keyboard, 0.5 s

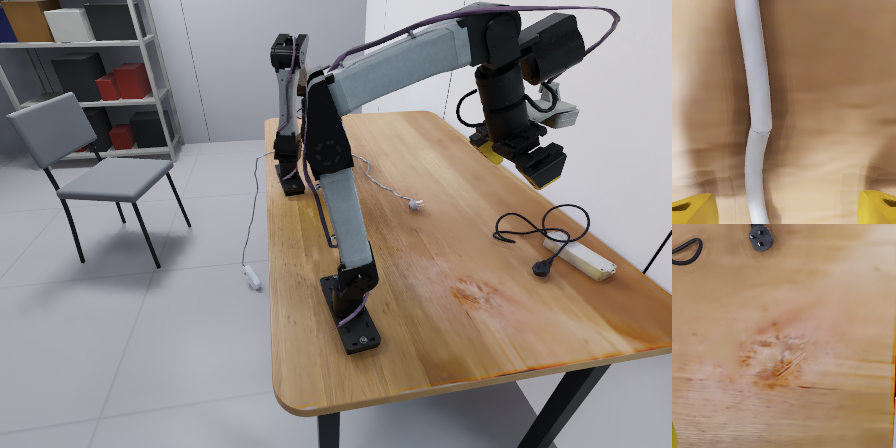R 306 261 538, 47 87 13, 30 -2 -96, 94. L -105 566 1370, -1 100 -3, 4 -3 -100, 51. Camera 585, 0 57 82, 100 -1 0

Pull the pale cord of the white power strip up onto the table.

L> f5 s1 x43
